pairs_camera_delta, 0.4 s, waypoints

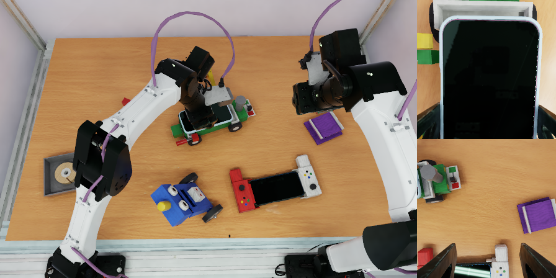R 233 -94 720, -8 -1 100, 99 -15 8, 52. L -8 -71 884, 30 31 90, 34 85 -40, 75. Camera 863, 1 -40 -92

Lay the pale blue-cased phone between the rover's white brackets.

R: position x=-1 y=+1 z=+0 rotation rx=+0.2 ry=-0.8 rz=+0.0 grip=-1 | L: position x=+8 y=-10 z=-2 rotation rx=+2.7 ry=+1.5 rz=-1.1 grip=-15
